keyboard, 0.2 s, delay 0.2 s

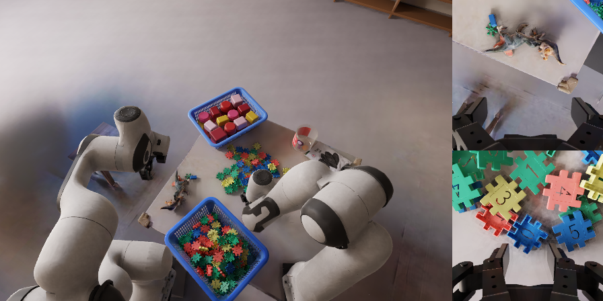R 137 1189 400, -1 100 -1, 82 0 -58, 40. L -263 908 464, -2 100 2, -8 2 -100, 85. Camera 1217, 1 86 51, 100 -1 0

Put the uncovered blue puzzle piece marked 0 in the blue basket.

-
